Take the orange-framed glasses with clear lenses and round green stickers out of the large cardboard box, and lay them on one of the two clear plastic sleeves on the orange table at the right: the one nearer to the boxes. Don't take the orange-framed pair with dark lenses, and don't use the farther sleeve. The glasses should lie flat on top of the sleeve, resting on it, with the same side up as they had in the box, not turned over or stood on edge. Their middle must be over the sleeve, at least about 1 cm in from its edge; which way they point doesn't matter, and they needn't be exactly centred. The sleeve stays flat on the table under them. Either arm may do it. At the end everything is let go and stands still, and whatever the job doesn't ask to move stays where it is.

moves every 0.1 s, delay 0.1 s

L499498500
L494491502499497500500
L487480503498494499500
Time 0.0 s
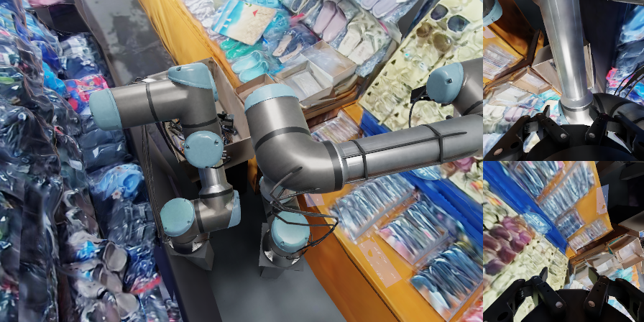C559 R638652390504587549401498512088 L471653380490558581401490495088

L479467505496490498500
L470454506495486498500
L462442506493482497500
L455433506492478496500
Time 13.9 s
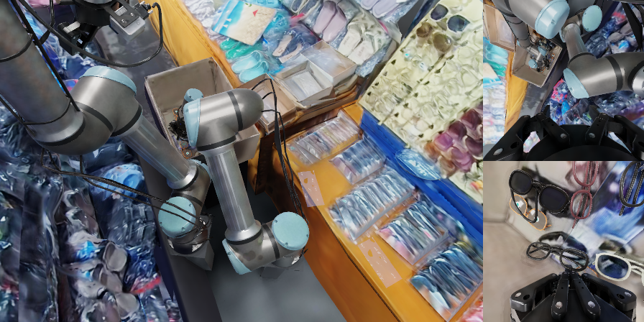C559 R415777444461592496581533452000 L420589373457583534444505417088

R495508500
R495507500
R496505498
R497503495
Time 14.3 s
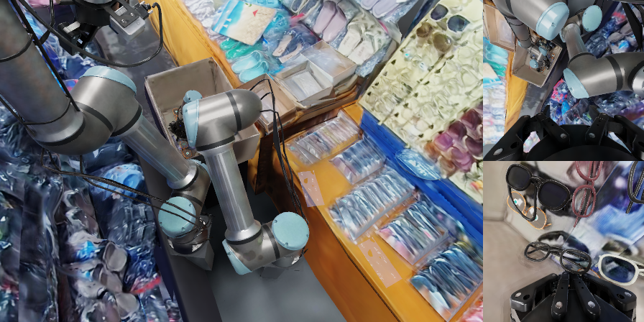C559 R414779444461592496581533452000 L420589373457583534444505417088

R499501494
R501501492
R501500493
R502499494500498499500
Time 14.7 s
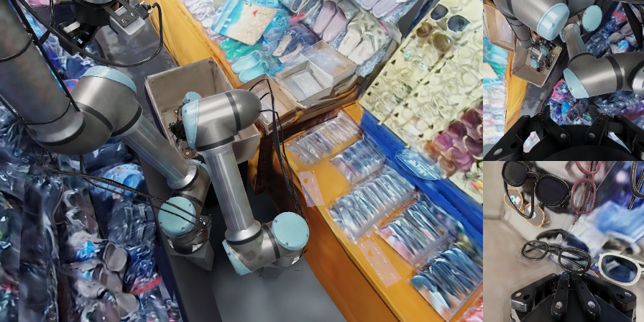C559 R414780443461592496581533452000 L420589373457583534444505417088

R502498494501497498500
R503499495501496497500
R503499495501496496500
R503499496501497496500
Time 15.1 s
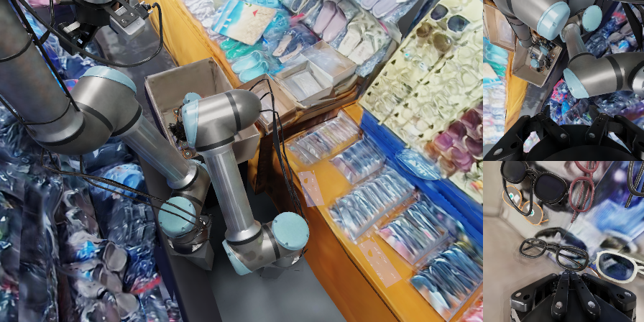C559 R415780441462592496583532454000 L420589373457583534444505417088

R503499496501498496500
R503499497501498496500
R503499497501499496500
R504499497501499496500
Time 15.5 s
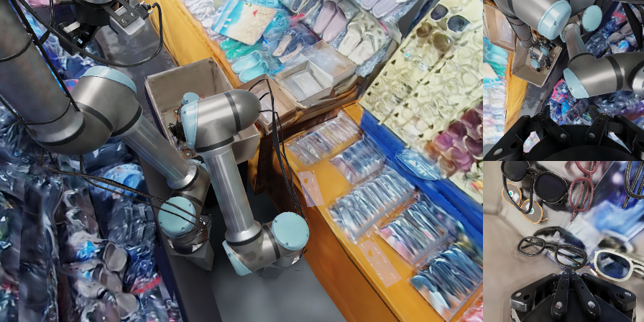C559 R416780441465593496585530456000 L420589373457583534444505417088

R503499497500499497500
R503499497
R503499497500499497500
R503499497500500497500
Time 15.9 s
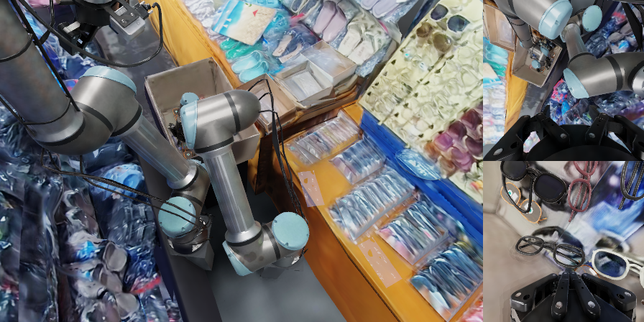C559 R416780440467594496586528456000 L420589373457583534444505417088

R504499497500500497500
R504499498501500496500
R504499498500500497500
R503499498
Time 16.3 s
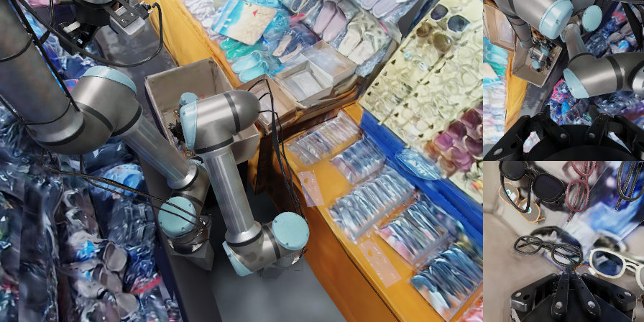C559 R417780440470595496586526457000 L420589373457583534444505417088

R502499498
R501499499
hold
hold
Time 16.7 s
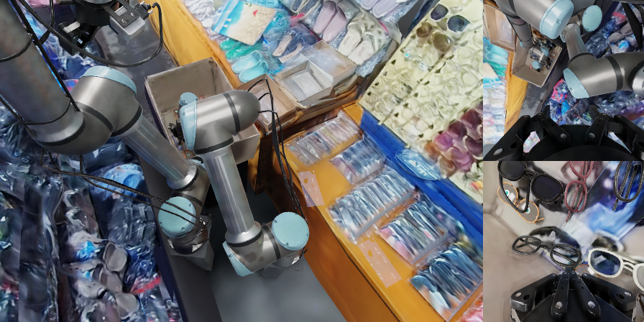C559 R418780439471595496587525457000 L420589373457583534444505417088

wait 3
R500494499
R500489499
R501482499499504499500
R502475499498507498500
R503476499496515497500
R503479498494520497500
